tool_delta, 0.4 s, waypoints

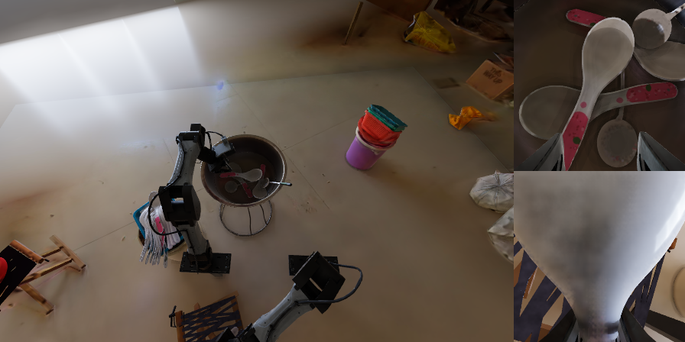R -127 906 -143, -56 81 -15, -62 -30 72, 23. L -129 776 507, 61 78 11, 35 -14 -93, 47. Camera 1352, 0 85 52, 100 0 0

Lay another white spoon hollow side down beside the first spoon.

R508454546513474524477 L486488512496481513501
